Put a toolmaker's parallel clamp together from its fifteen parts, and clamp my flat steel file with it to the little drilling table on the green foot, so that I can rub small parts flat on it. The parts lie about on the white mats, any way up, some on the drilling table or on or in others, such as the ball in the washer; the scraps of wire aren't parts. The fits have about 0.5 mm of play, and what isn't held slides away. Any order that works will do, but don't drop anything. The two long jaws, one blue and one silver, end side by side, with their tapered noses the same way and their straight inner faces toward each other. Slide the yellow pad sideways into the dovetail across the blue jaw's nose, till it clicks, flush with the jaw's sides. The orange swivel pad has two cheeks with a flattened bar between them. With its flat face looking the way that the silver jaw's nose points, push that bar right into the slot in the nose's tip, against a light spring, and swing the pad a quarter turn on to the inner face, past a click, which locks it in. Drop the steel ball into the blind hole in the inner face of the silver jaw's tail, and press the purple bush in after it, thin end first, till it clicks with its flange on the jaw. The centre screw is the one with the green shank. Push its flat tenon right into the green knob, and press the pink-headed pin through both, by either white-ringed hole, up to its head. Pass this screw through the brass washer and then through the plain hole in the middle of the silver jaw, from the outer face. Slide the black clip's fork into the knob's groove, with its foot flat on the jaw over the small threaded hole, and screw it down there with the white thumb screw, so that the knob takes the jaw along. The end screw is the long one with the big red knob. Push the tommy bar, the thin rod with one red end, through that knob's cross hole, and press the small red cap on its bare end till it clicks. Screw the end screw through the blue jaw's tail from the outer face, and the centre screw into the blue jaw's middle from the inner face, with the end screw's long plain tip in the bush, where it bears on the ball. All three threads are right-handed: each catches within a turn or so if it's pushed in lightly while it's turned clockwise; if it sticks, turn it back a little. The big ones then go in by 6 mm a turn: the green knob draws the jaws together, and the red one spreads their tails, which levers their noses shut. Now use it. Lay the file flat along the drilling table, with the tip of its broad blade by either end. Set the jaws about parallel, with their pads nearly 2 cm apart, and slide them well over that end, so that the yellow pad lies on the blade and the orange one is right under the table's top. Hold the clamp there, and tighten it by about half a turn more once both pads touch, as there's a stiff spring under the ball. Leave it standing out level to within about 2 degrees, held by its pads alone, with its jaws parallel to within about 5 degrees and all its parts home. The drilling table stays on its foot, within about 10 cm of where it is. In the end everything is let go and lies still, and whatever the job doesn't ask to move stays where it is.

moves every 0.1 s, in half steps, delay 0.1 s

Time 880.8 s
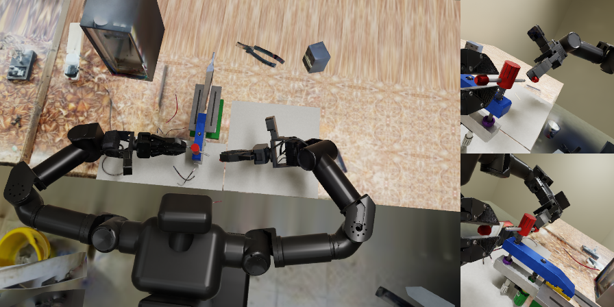C574 R491808336404528501525582551015e591770268 L459809345598519500483587453016e336782294

R490502500
R492502500497498503490
R492500500
R492502500496500501490
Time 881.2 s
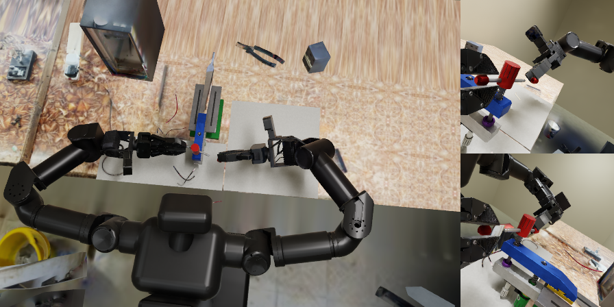C574 R489808336404527499523584550015e591769270 L459809345598519500483587453016e336782294

R492500500
R492502500498500502490
R492502500497498503490
R492502498
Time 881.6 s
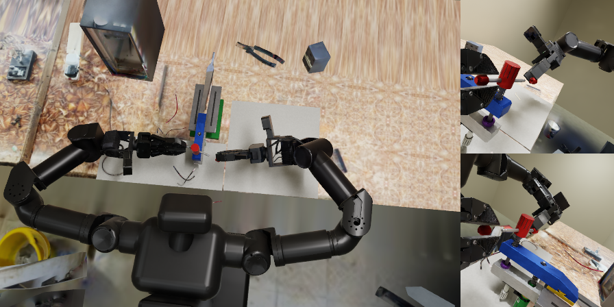C574 R487808336404526499522585548015e590769271 L459809345598519500483587453016e336782294

R492502500498500502490
R492500500496500501490
R492502498
hold
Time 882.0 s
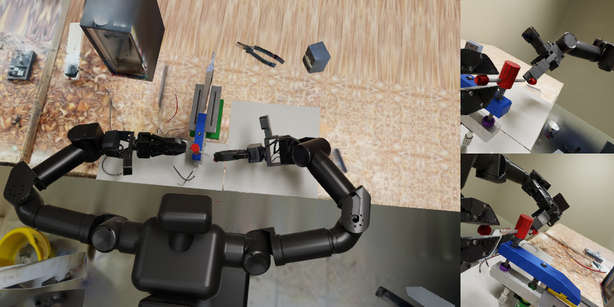C574 R486809336403525497521586546015e590768273 L459809345598519500483587453016e336782294

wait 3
R498500502
R495500505
R495500505500498500490
R495500505
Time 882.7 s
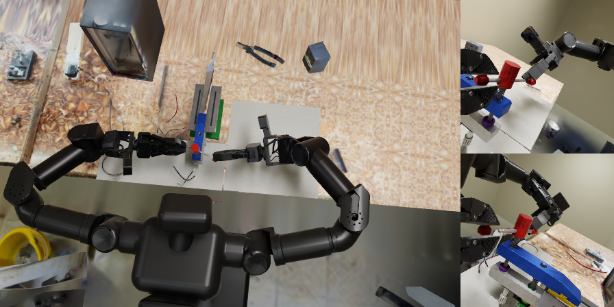C574 R485809337403525497521586546015e589768274 L459809345598519500483587453016e336782294

R495498505
R493498505500498500490
R493496505
R493496505500498500490
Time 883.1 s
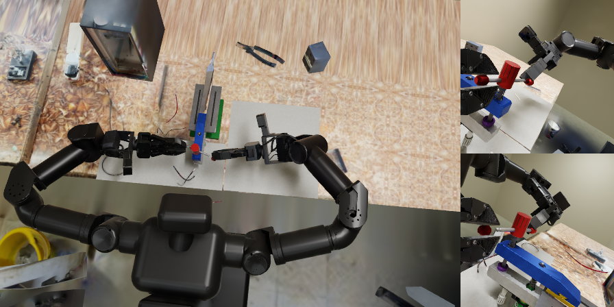C574 R483809337403525496521587546015e588767276 L459809345598519500483587453016e336782294

R495496505
R495496505500498500490
R498496502
hold
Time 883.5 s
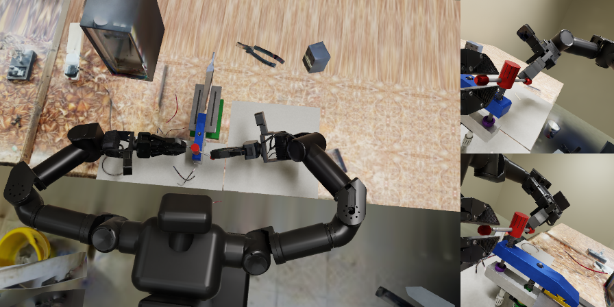C574 R483809338404526495521587546015e588766278 L459809345598519500483587453016e336782294

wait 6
R498500502
R497500503498498500490
R495500505
R493500505
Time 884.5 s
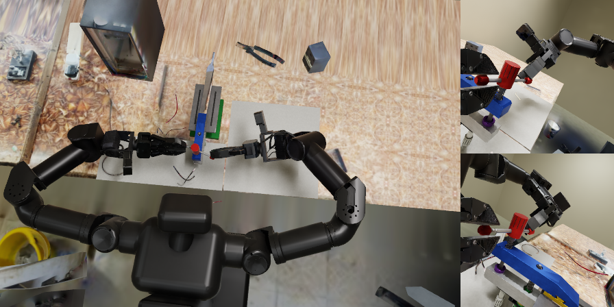C574 R482808339404526494520587545015e587766279 L459809345598519500483587453016e336782294

R491502502
R491502504
R491502502
R493502503
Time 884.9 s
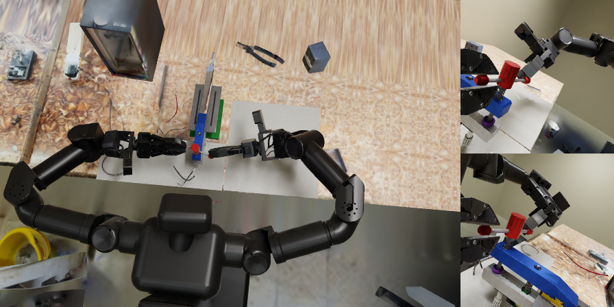C574 R481808339404526494520587545015e586765280 L459809345598519500483587453016e336782294

R493502503
R491502502
R493502503
R493502503 L502500498
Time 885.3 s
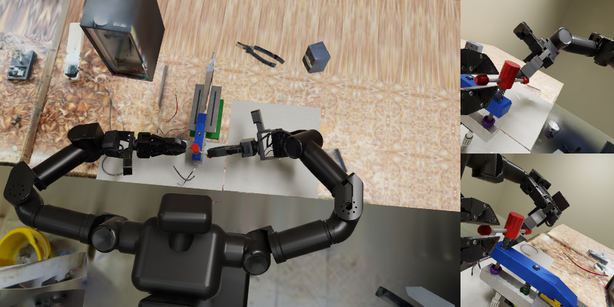C574 R480808340404526494520587545015e586765281 L459809345598519500483587453016e336782294

R493502503
R495502503 L504500499
R496500501 L504500499
R494500501 L505500497
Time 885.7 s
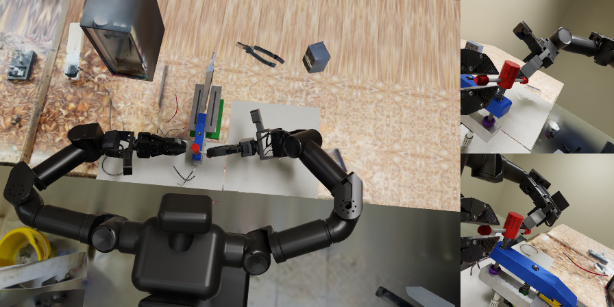C574 R479808340404526494520587545015e586765281 L459809345598519500483587454016e336782294

R494500501 L505500497
R500500500 L500500500
hold
hold
hold
R500500500 L500500500
R502500498 L498500502
hold
hold
hold
hold
hold
hold
hold
hold
R502500500
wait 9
R498502500
R494502501 L502500498
R493504503488500506490
R493504503475500511490 L502500498
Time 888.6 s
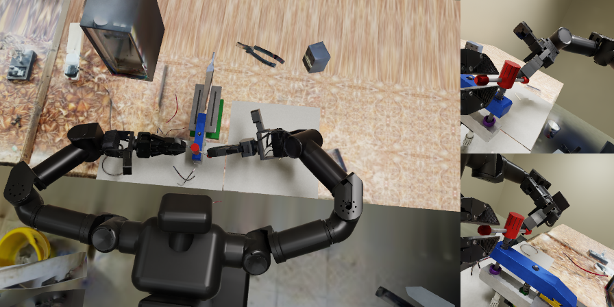C574 R479808340403525493520588544015e586765282 L459809345598519500483587454016e336782294

R496506501468500513490 L505500497
R496506501468500513490 L505500497
R494504501495500503490 L505500497
R494502499521500490490 L503500497
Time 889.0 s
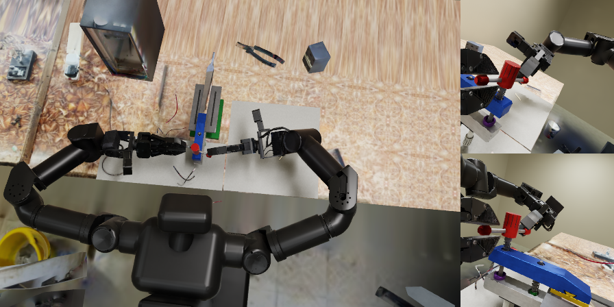C574 R479809340402516490512595528015e584765286 L459809345598519501483587453016e336783294

R494498499532500485490 L503500497
R496498499537498484490 L505500497
R497498497537498484490 L505500497
R497496497537500484490 L505498497
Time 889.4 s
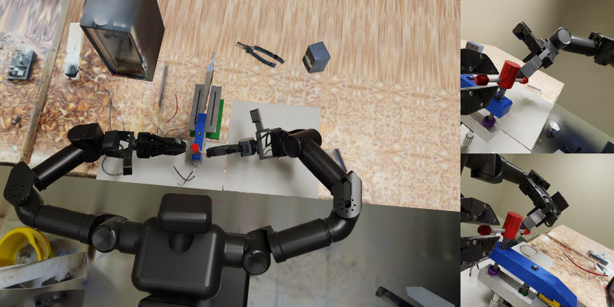C574 R479808340404526494521586547015e586765281 L459809345598519501483587454016e336783294

R497498497530500486490 L505500497
R497498497525500489490 L503500497
R497500497502500498490 L503500497
R498502500480500508490 L503500497
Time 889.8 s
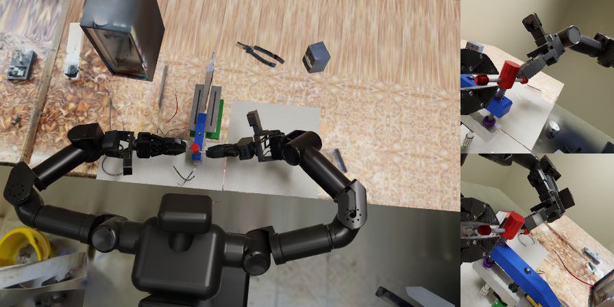C574 R479808340406535500527574562015e587764277 L459809346598519501483587453016e336783294

R498504500468500513490 L503500497
R498504500468500515490 L503500497
R496504499482498508490 L503500497
R496504499493498503490 L503500497
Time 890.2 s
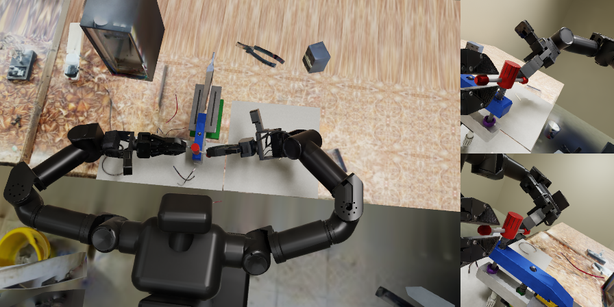C574 R479808340404527495521586547015e586764281 L459809345598519501483587453016e336783294

R496502499
R497502497
R497502497
R496502499
R496502499
R497502497
R497502497
R496502499
R496502499
R497502497
R496502499487500505490 L503500495
R494502501473500510490 L504500493
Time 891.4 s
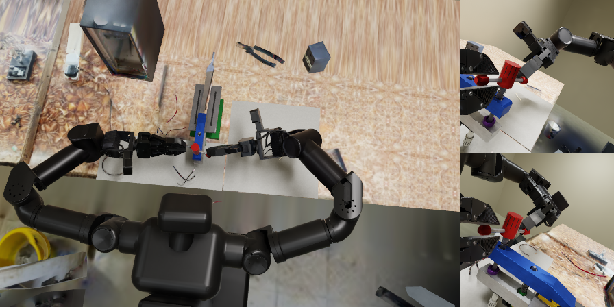C574 R479808340403525494520587544015e585765282 L459809345598519501483587453016e336783294

R494504501468500513490 L504500493
R494504501470500514490 L504500493
R492502500495500503490 L504500493
R492500498518498492490 L504500493
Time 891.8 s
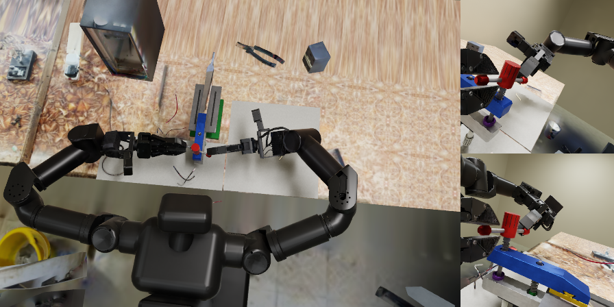C574 R479809341402516490513595528015e584765286 L459809345598519501483587453016e336783294

R495498497532498485490 L504498493
R495496497537500484490 L504498493
R495496497537500484490 L504498493
R495496497537498484490 L504498493
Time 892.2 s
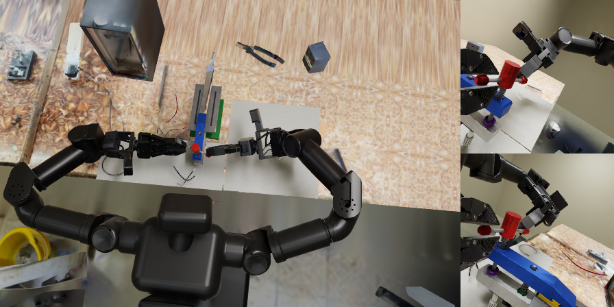C574 R479808341404527495521586547015e586764282 L459809345598519501483587453016e336783294

R495496497532498487490 L504498493
R495496497525500489490 L504498493
R495498497500500500490 L504500493
R496500499479500510490 L504500493
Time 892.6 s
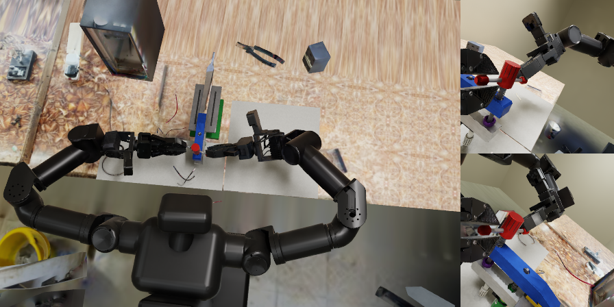C574 R479808340406535500528574562015e587764278 L459809345598519501484587453016e336783294

R496502499468500513490 L504500493
R496504499468500513490 L504500493
R494502499482498508490 L504500493
R494502499493498505490 L504500493
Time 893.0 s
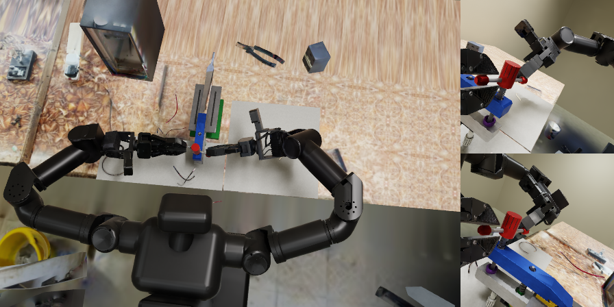C574 R479808341404527495522586547015e586764281 L459809345598519501484587453016e336783294

R494500499 L504500493
R494500499 L504500493
R494500499 L504500493
R495500497 L504498493
R495500497 L504498493
R494500499 L504500493
R494500499 L504500493
R495500497 L504498493
R495500497 L504498493
R494500499 L504500493
R497500497 L501500496
R499500496 L498498498
R501500496 L498500500
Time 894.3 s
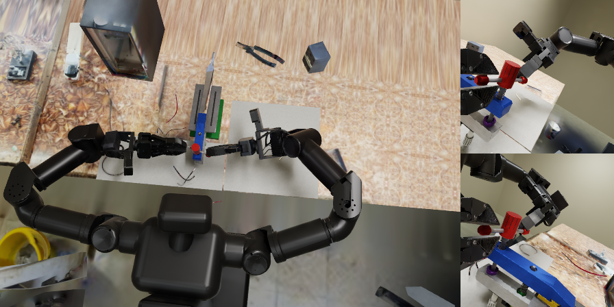C574 R479808341404526494520587545015e585764282 L459809345598519501483587453015e336783294

R501500496
R499500496
hold
hold
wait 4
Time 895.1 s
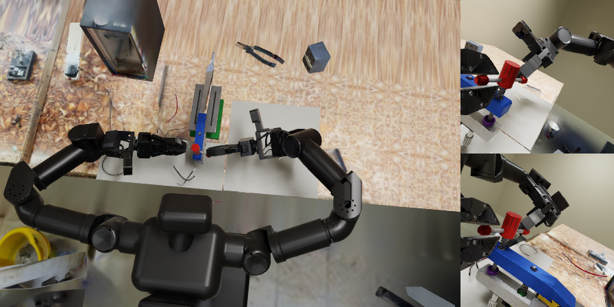C574 R479808340404526494520587546015e585764282 L459809345598519500483587453015e336782294

R498500500 L500498498
R496498501 L503498495
R494500501487500505490 L504498493
R493502503471500512490 L506498491
R493504503463500516490 L506498491
R493504503463500516490 L506498491
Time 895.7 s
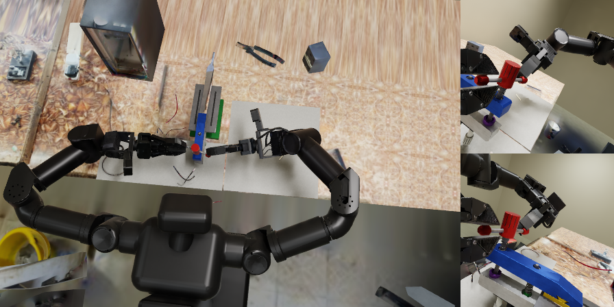C574 R479809341402520491516593534015e584764285 L459809345598519501483587453015e336783294

R494502501495500503490 L506498491
R494498501525500491490 L506496491
R494494499536498486490 L506496491
R494494499537498484490 L506496491
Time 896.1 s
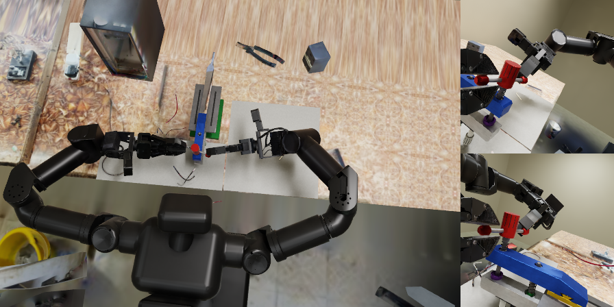C574 R478809341402520491516593534015e584765285 L459809345598520501483587453015e336783293

R494494499537500484490 L506496491
R494494499536500486490 L506496491
R494494499536498486490 L508496492
R495494497537498484490 L508496492
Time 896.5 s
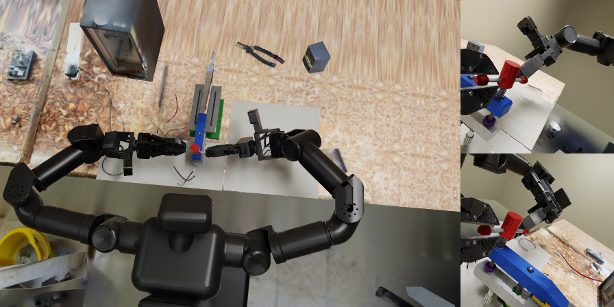C574 R478808340405532497525579556015e586764280 L459809345598520502483587453015e336783293

R494496499509500498490 L507496489
R496498501479500512490 L507496489
R496502501463500516490 L507496489
R496502501463500516490 L506496491
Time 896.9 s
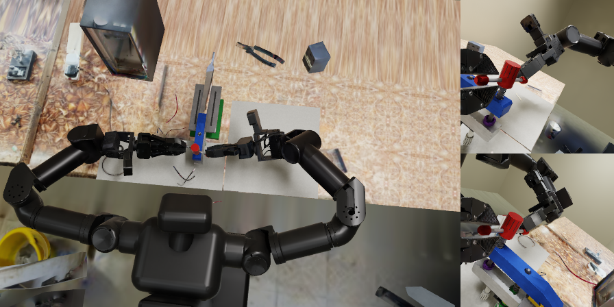C574 R478808340405532498525579556015e587764279 L459809345598520502483587453015e336783293

R496502501479500510490 L506498491
R496500501493500503490 L506498491
R496500501 L508496492
R496500501 L508496492
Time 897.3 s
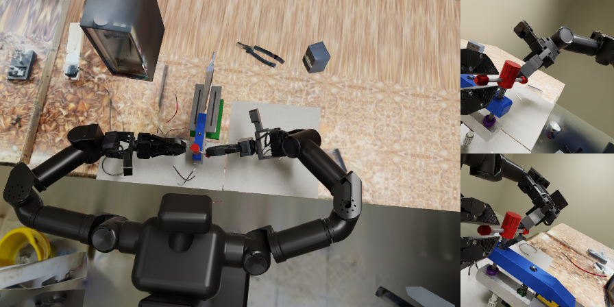C574 R478808340404526494521587546015e585764282 L459809345598520502483587453015e336783293

R496498501 L506496491
R496498501 L506496491
R496498501 L506496491
R496498501 L506496491
R496498501 L506496491
R496498501 L506496491
R496498501 L506496491
R496498501 L506496491
R496500499 L506498493
R498500500 L503500495
R500500500 L500500498500500500490
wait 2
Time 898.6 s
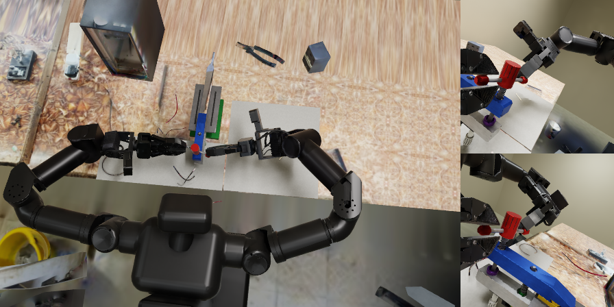C574 R478808340404526494521587545015e585764282 L459809345598520501483587453015e336783294

hold
R500500500500500500519 L500500498500500500519
R500500500500500500519 L500500498500500500519
R500500500500500500517 L500500498500500500516
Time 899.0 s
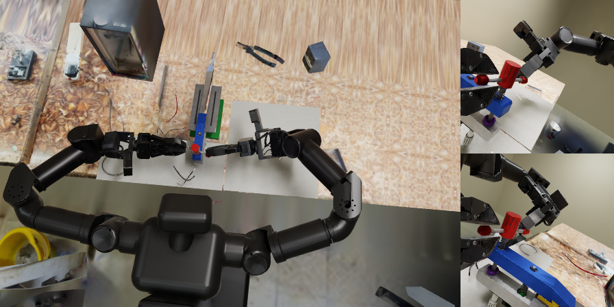C574 R478808340404526494521587545022e585764282 L459809345598519502483587453022e336783293

R500500500500500500507 L500500500500500500506
hold
hold
hold
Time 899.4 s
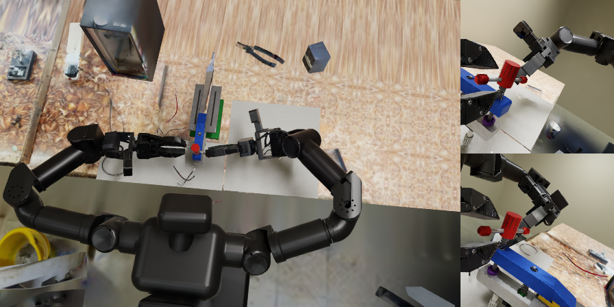C574 R478808340404526494521587545033e585764282 L459809345598519502483587453033e335783293

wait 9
R508498502 L490498500
R518496502 L478496499
R523494505 L469492501
R523492505 L469492501
R523492505 L471492502
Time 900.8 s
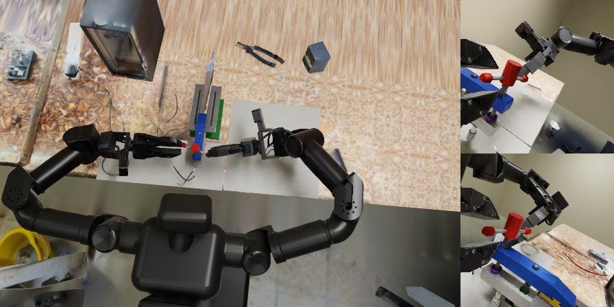C574 R481808340404526493521587545033e586764281 L455809345598520501483587453033e335784290

R523494505 L471492502
R523494505 L469490503
R523494505 L469490503
R523492505 L469490503
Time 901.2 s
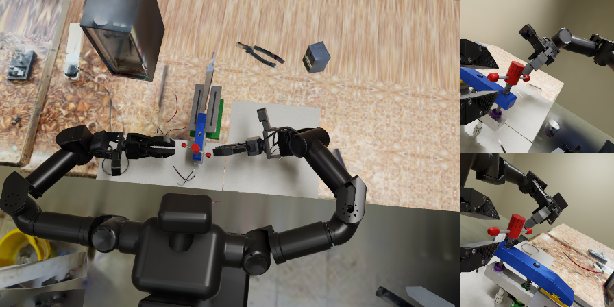C574 R486806340404526493521587545033e587764279 L449808344598520501483587453033e334785287

R523492505 L471492502
R513496505 L481494502
R513496505 L483494502
R516496502 L480492499
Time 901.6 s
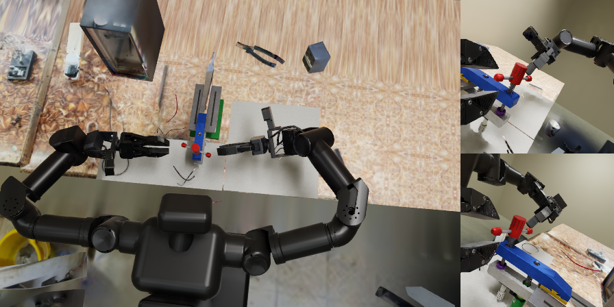C574 R489805341404526493521587545033e587764278 L444807345598520501483587453033e333786284

R519494504 L477492501
R518494504 L477492501
R515494506 L479494501
R513496505 L483494502
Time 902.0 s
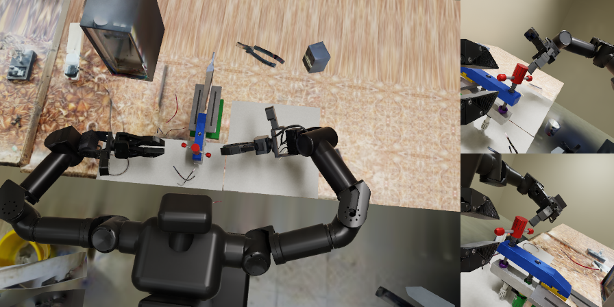C574 R492805341404526493521587545033e588764277 L440806344598520501483587453033e332786282

R512496503 L485494501
R512496503 L485494501
R507496504 L489496502
R507496504 L496496501
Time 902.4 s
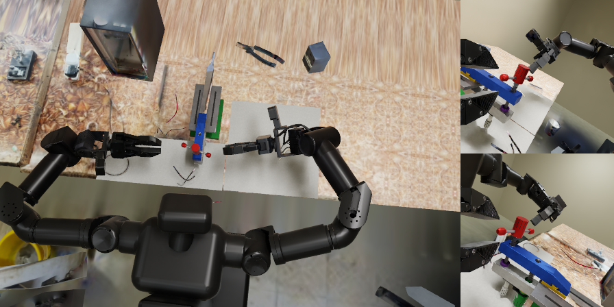C574 R494804341404526494521587545033e588764276 L437805345598520501483587453033e332787280

R510496502
R512496503
R511496505
R509496504
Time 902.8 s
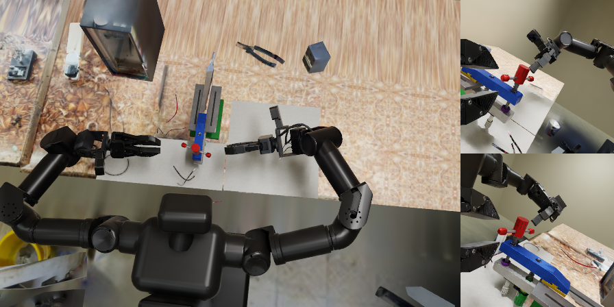C574 R496804341404526494521587545033e588764276 L437805345598520502483587453033e332787280

R509496504
R510496502
R510496502
R509494504
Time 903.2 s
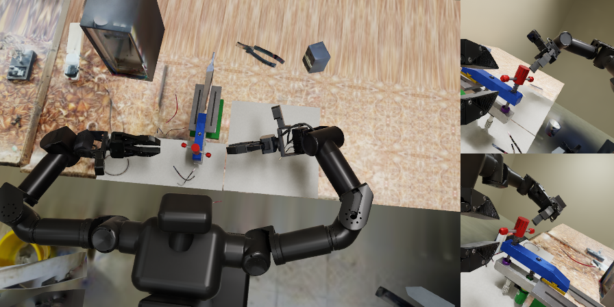C574 R497803341404526494521587545033e588764275 L437805345598520502483587453033e332787280

R509494504
R509496504
R510496502
R510494502
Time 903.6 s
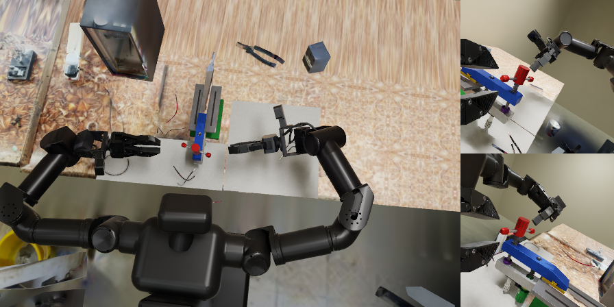C574 R499803341404526494521587545033e588764275 L437805345598520502483587453033e332787280

R505496503
R503496505
R502498502
hold
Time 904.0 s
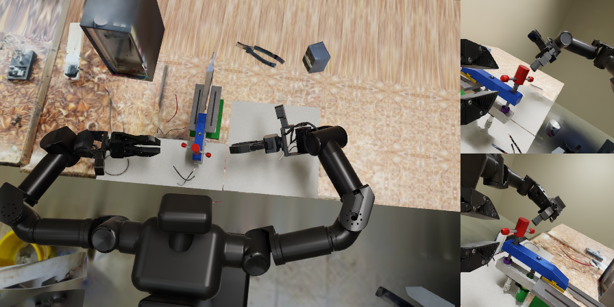C574 R500803341404526494521587545033e588764275 L437805345598520502483587453033e332787280

hold
hold
hold
hold
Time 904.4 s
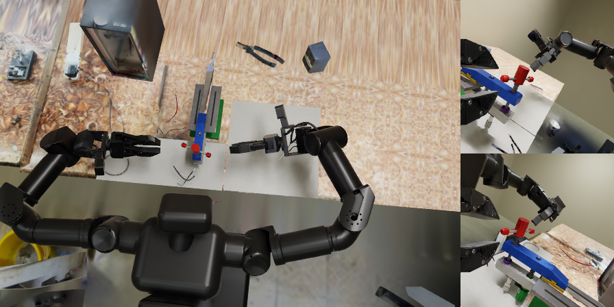C574 R500802341404526494521587545033e588764275 L437805345598520502483587453033e332787280

hold
hold
hold
hold
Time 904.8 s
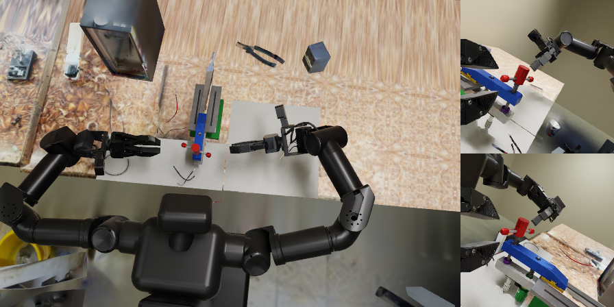C574 R500802342404526494521587545033e588764275 L437805345598520502483587453033e332787280

hold
hold
hold
hold
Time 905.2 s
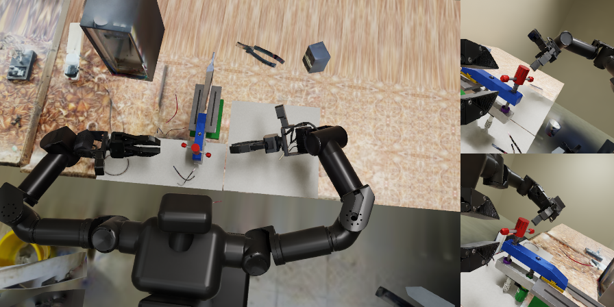C574 R500802342404526494521587545033e588764275 L437805345598520502483587453033e332787280

done
